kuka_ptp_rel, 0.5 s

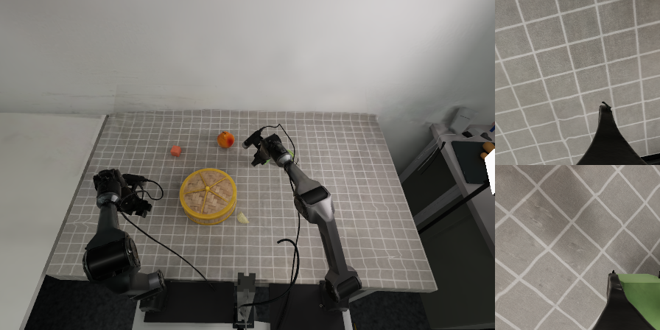R joints 27 137 -125 -9 59 -16, 529 -74 71, 41 4 -91, 65 -71 26, 30. L joints 22 81 -60 -4 72 35, 237 377 133, 2 -4 -100, -22 -98 4, 45. Camera -163 18 1023, 56 -2 -83, 0 -100 3

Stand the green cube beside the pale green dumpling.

R: PTP_REL {A1 10.76, A2 -23.25, A3 42.61, A4 -11.15, A5 -15.18, A6 21.38}
R: GRIP(26.9)
L: GRIP(45.1)
